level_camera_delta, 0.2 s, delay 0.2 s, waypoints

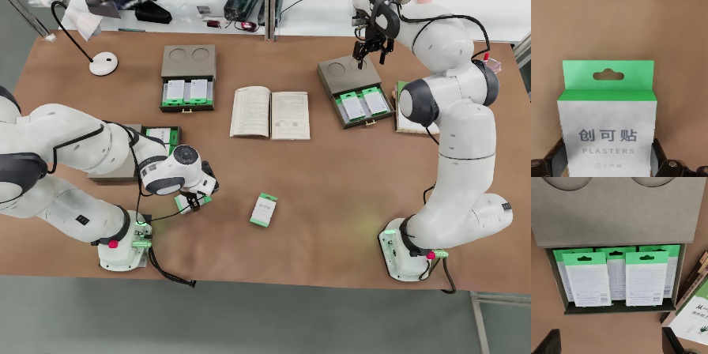R 414 872 790, 11 91 -41, 96 0 28, 88. L -297 1056 297, -20 97 -11, 46 -1 -89, 72. Camera 1073, 0 94 35, 100 0 0

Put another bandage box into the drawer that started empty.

R500500500500499500499 L501450510501502500499
